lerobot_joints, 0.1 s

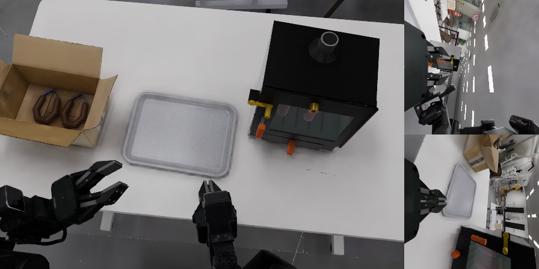R joints -1 -18 56 -96 -27 12 -38, 356 41 65, 81 28 -52, 31 -95 -2, 5. L joints 164 131 95 -70 95 -78 -61, 316 209 205, 51 -79 35, -86 -49 14, 37. Camera 153 21 894, 37 6 -93, 17 -99 0
{"right_j1.pos": -0.8, "right_j2.pos": -17.7, "right_j3.pos": 56.1, "right_j4.pos": -95.6, "right_j5.pos": -27.0, "right_j6.pos": 12.4, "right_j7.pos": -38.2, "right_grip.pos": 5, "left_j1.pos": 163.8, "left_j2.pos": 130.7, "left_j3.pos": 94.6, "left_j4.pos": -69.6, "left_j5.pos": 94.8, "left_j6.pos": -77.9, "left_j7.pos": -61.3, "left_grip.pos": 35}

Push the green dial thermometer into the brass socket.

{"right_j1.pos": -0.7, "right_j2.pos": -20.3, "right_j3.pos": 54.1, "right_j4.pos": -105.0, "right_j5.pos": -31.5, "right_j6.pos": 19.1, "right_j7.pos": -39.2, "right_grip.pos": 0, "left_j1.pos": 163.8, "left_j2.pos": 130.7, "left_j3.pos": 94.6, "left_j4.pos": -69.6, "left_j5.pos": 94.8, "left_j6.pos": -77.9, "left_j7.pos": -61.3, "left_grip.pos": 35}
